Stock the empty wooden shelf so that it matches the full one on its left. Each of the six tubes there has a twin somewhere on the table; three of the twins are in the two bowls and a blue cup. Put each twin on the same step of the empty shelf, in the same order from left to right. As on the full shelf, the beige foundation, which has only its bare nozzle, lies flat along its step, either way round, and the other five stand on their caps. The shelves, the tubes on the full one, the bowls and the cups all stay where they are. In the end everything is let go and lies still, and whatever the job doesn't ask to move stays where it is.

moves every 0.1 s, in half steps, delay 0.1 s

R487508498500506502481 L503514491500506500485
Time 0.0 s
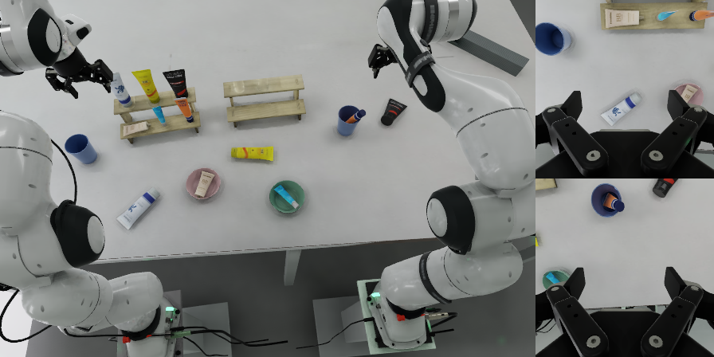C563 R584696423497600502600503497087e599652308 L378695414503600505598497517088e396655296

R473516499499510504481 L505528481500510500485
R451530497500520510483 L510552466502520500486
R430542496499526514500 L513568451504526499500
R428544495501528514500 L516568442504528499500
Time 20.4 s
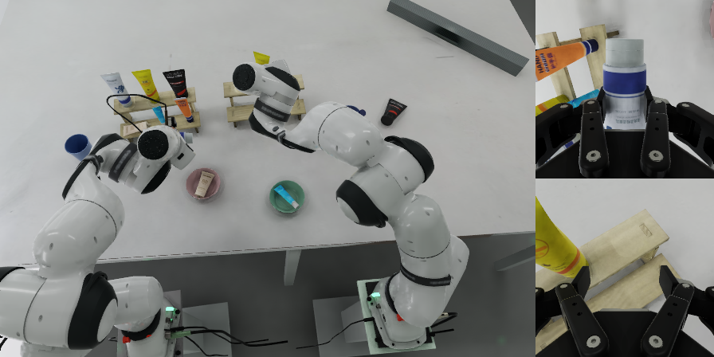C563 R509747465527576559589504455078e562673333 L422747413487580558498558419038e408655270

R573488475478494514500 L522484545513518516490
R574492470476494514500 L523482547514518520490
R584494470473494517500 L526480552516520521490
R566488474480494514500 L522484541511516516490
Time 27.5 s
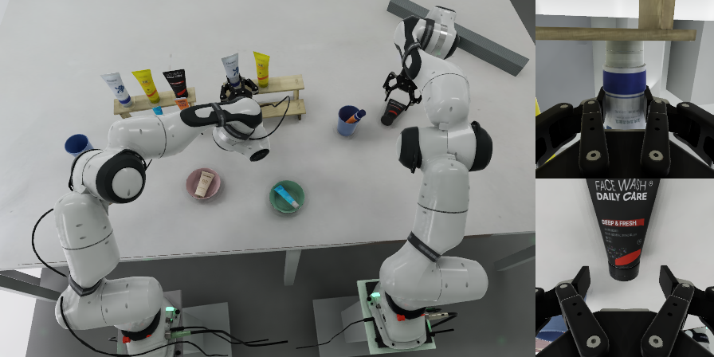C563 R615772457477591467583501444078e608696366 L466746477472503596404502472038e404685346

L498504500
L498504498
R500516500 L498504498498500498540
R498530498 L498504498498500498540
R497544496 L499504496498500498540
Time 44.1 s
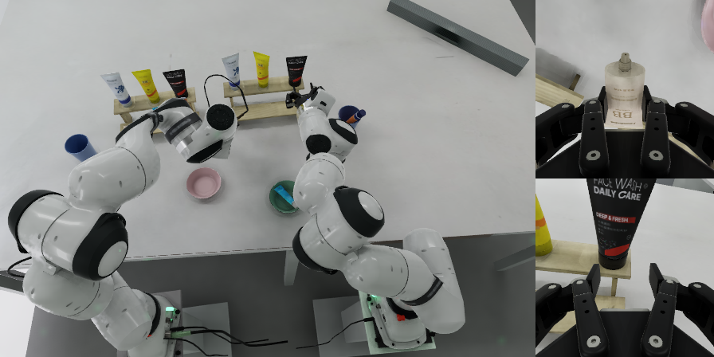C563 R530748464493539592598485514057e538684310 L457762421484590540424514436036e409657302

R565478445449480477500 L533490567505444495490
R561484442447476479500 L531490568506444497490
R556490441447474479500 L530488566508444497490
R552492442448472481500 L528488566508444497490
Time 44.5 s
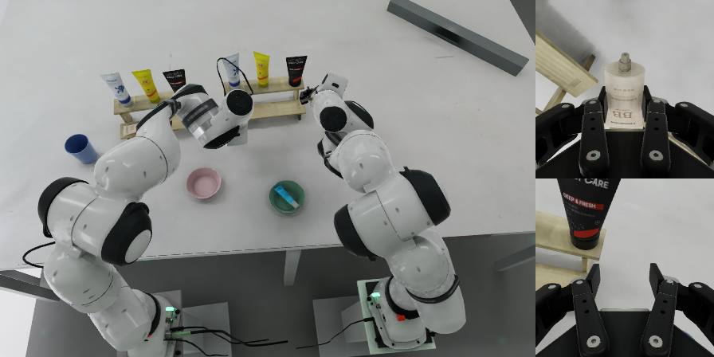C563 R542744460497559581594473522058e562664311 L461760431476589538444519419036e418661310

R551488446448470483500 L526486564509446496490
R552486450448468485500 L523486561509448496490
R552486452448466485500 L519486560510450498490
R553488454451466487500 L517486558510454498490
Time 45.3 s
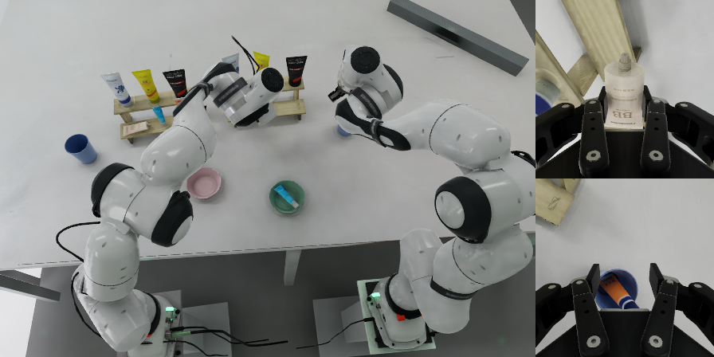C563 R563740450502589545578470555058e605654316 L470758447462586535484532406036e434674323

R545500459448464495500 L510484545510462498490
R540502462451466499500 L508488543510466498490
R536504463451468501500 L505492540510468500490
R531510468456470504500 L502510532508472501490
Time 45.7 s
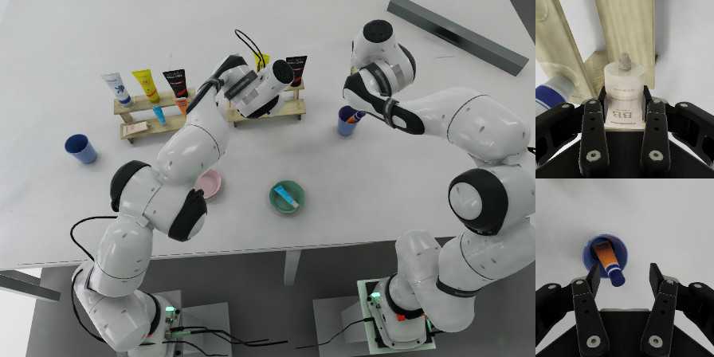C563 R573737446506597525568478570058e611656319 L473757453458584534499537407036e439682328

R525514471457470508500 L499528527506474499490
R520528476461472509500 L495540517504480499490e509540529
R516540479465476510500 L488540512502486500490
R507542484474480511500 L483524509500490500490
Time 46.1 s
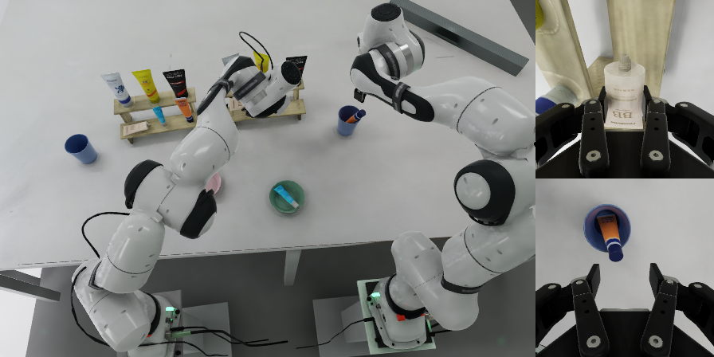C563 R579736442507599509560489579058e615658324 L475763456455583533507541409036e443689332

R500548490479484510500 L479512510500492500490
R497548492483486509500 L480504512502494500490
R497548494487488506500 L480504512502494498490
R497546496489488506500 L481504509502494500490
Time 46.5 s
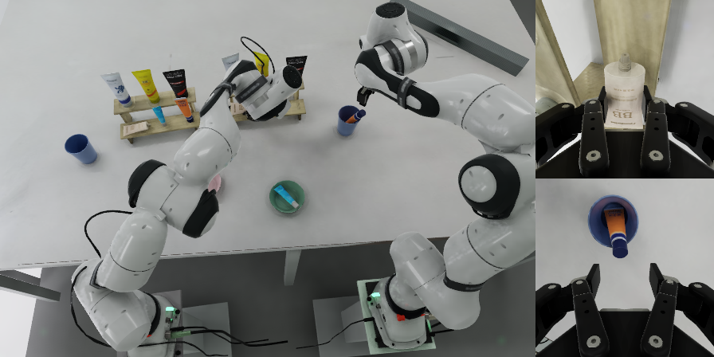C563 R581740441504600503558495581058e619661328 L475767456454583532508540409036e444691333

R497546496489488504500 L479508510502494500490
R497548494491488504500 L479510510
R495548495491490504500 L479510510
R495542495491490506500 L479508508
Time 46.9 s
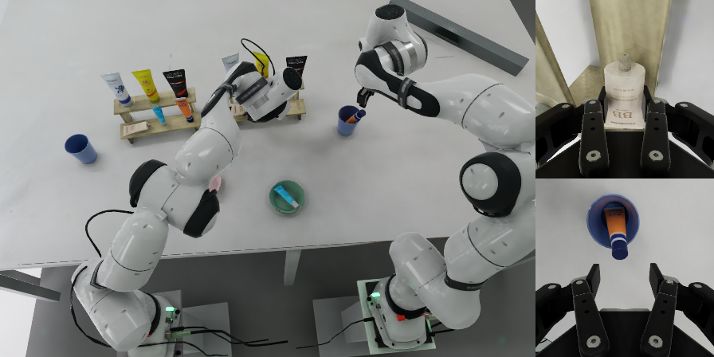C563 R581742441504600502557496582058e619661329 L476769456454583532509540409036e444692334

R495538495491490506500 L479508508
R495536495493490505500 L479502508
R495536497493490505500 L477498506
R495534497493490505500 L477496506
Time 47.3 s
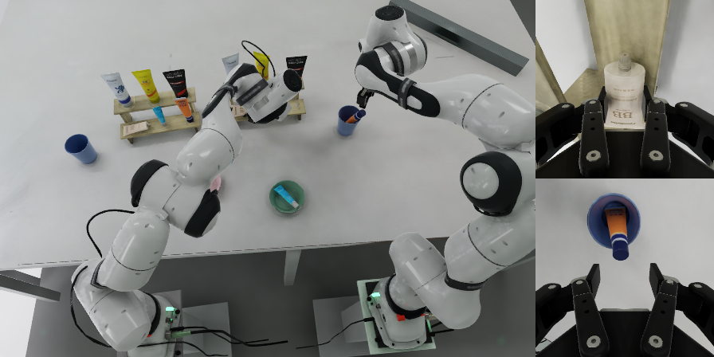C563 R581743441504600501557497582058e620662329 L476771456454583532509540409036e444693334

R495532497493492505500 L477496506
R496524499495494505500 L477496506
R498514498 L477496506
L479496506
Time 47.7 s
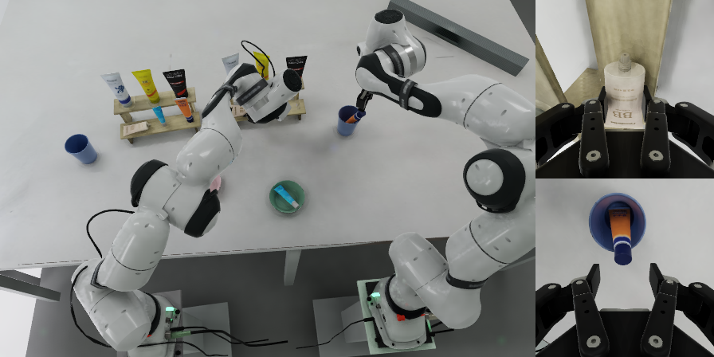C563 R580747441502600498554500584058e622664331 L475771457454583532509541409036e444693334

R500496500 L484496503
R500490500 L492498499
R502490500 L497498494
R502490500 L499498494
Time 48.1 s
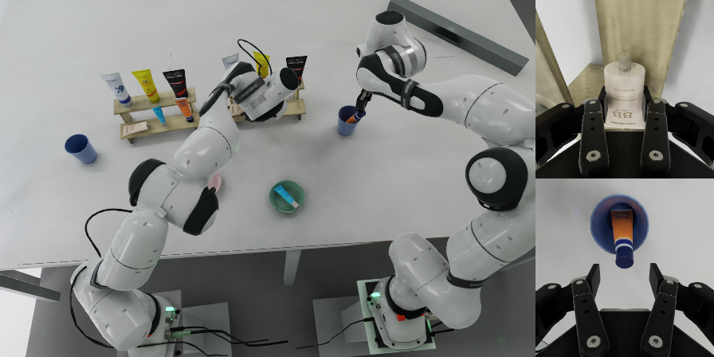C563 R580748440501600498553502585058e624665332 L473771458453583532511541409036e443693335

R504490499 L501498494
R504492499 L501498494
R506494497 L501498494
R506496497 L499498494
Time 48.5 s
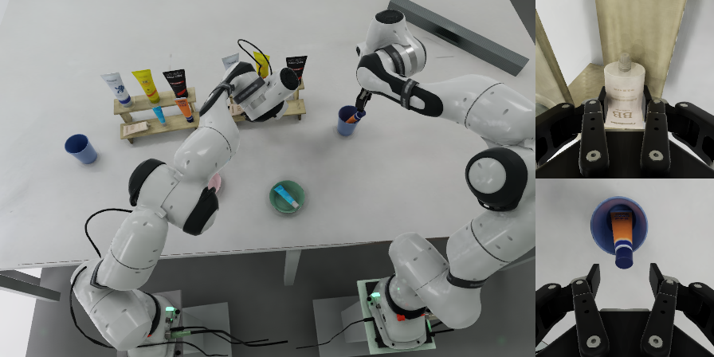C563 R580747441501600498553501585058e624664332 L473771458453582532511541410036e443693335

R506498497 L499498494
R504498497 L499498494
L499498494
L499498496
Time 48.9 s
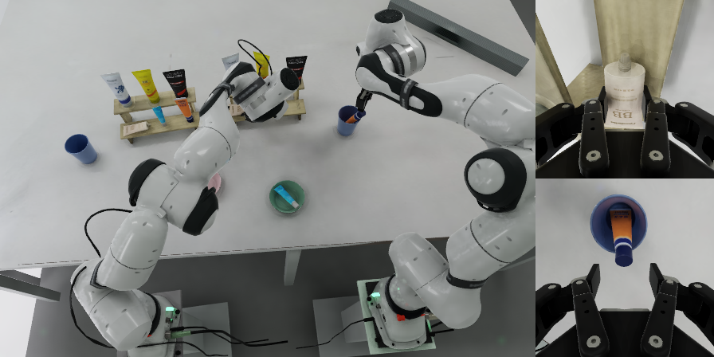C563 R580747441502600498553500585058e623664332 L473771457454583532511541409036e443692335

L498498498
hold
hold
hold
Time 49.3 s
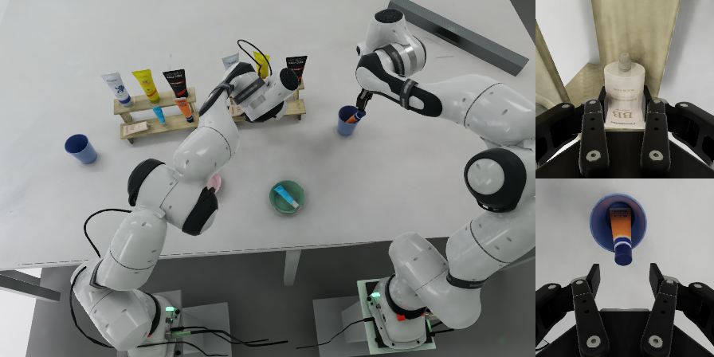C563 R580746441502600498553500585058e623664332 L473771457454583532511541409036e443692335

hold
R498504498
R498504498
R498518498498498500500 L500498500500500500518
R498534498498494500500 L500498500500500500518
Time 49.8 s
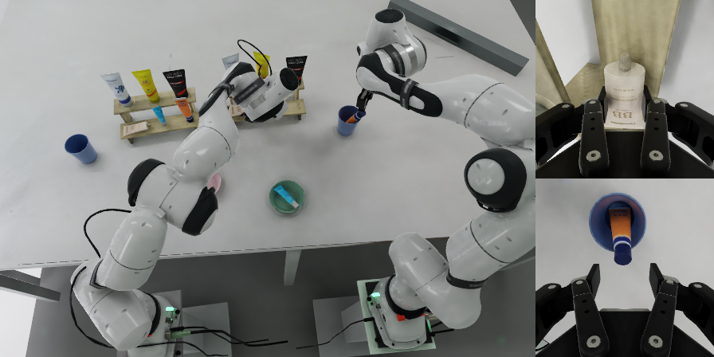C563 R581747441502600498553500585058e623664332 L473771457454583532511541409036e443692335

R498548500500492502500 L502494500500500500518
R497558505500490502500 L504492497500500500511
R494560511503490504500 L507488495
R490558514503490506500 L509486492
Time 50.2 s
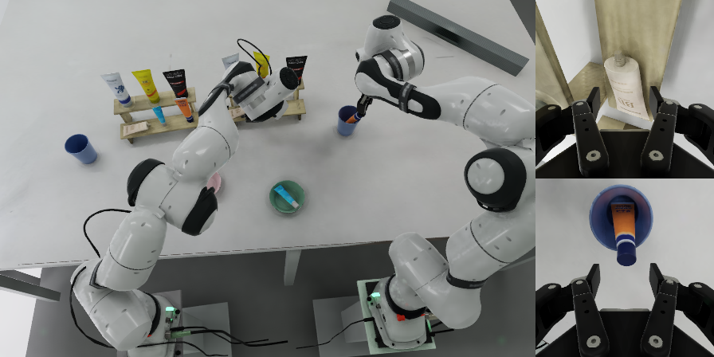C563 R582752439504600497552501585058e623664332 L473770457454583532511541410054e443691334

R487552517503492506500 L514480489
R485546517501494508500 L518476487
R485538517501494508500 L521472484
R485532517503496506500 L526466485
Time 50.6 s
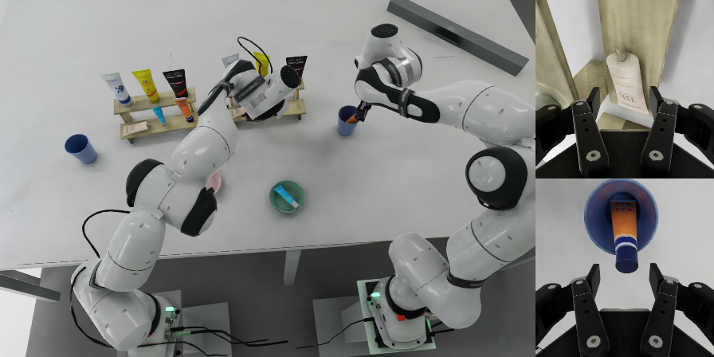C563 R582757438504600497551501586058e624665333 L474767456454583532511541410054e443690333

R485524517503496506500 L531456482
R483520517503496506500 L537448479
R483516517503496506500 L544446463491506497494
R485514517503496506500 L552448450483510495494
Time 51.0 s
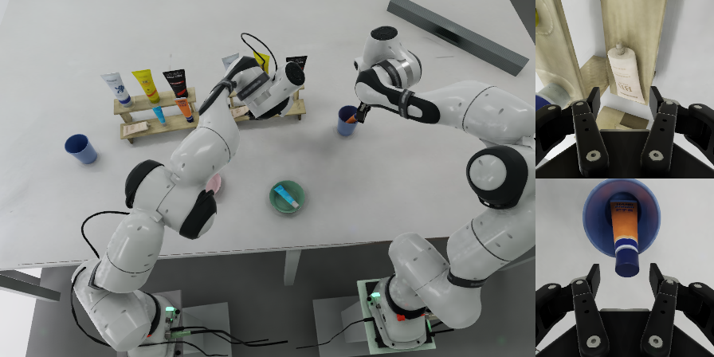C563 R582759438504600496550501587058e625666334 L478761453454583532511541410054e443688331

R485514517503496506500 L546460451480512493495
R485514517503498506460 L544478439471520487500
R486512515503498506460 L542498429464526482500
R490508510501498504460 L542510417457530477500
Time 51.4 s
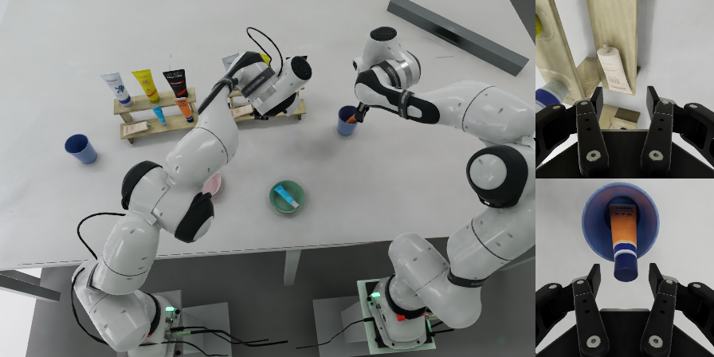C563 R581760439503600498549500587049e626666334 L484754445458586528507534406048e442685329

R495502507500500502460 L538514408455534474500
R499496504500502502472 L535514404454536472500
R501492504500502500475 L533512401456536471500
R502486502500502500475 L535510400458536469500
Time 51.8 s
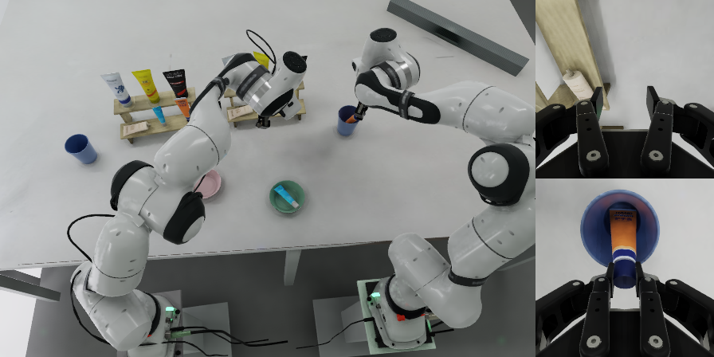C563 R580761440502600498548501588025e627668336 L490755432472595513494512401048e437679326

R502478500500502500475 L537510400460536469500
R506468497 L537508402461538466500
R507458493 L537508404465538464500
R510446488 L538508406467538461500
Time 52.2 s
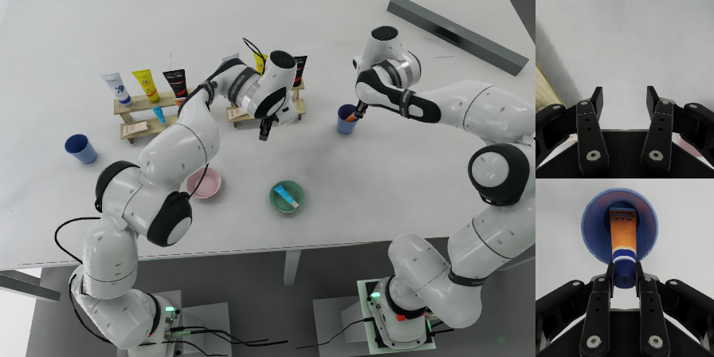C563 R580760442501600499549500587025e627667335 L494756419485599500480497402048e432674323

R515438481 L538506408468538459500
R518430476 L540504409470538459500
R519424472 L541504411472536456500
R519418470 L541502413476536456500
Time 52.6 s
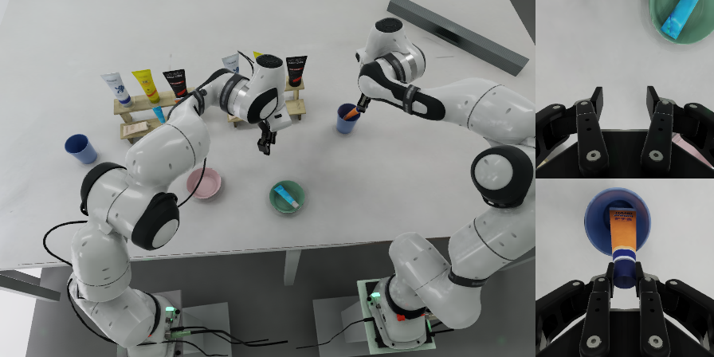C563 R581753442501600500550500587025e627667334 L499757405500599484461486409048e427669320

R521414468495498497490 L541502415477534453500
R521416468495496495490 L541500415479534453500
R518420466495496495490 L542498417481532451500
R516428467495496495490 L541496421483530452500
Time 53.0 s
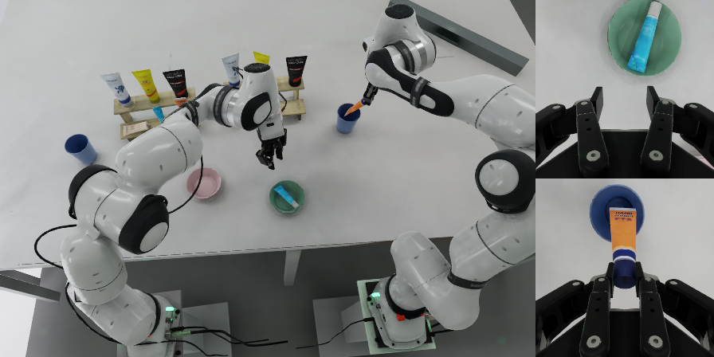C563 R584742442500600500550500587025e628665331 L504758391515594470444483419048e424666317

R514434467495498495490 L538496428485526452500
R512444467495498495490 L535496437488524455500
R510452468493496495490 L534496443490520457500
R506460468493496495490 L532504453491518461500
